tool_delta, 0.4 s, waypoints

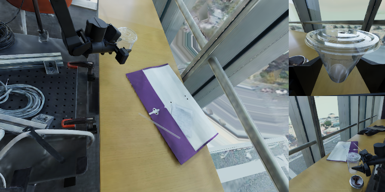R 50 433 577, 74 21 64, 65 1 -76, 74. Camera 518, 28 79 55, 94 -33 0

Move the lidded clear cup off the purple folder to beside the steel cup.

R477500504500500500497
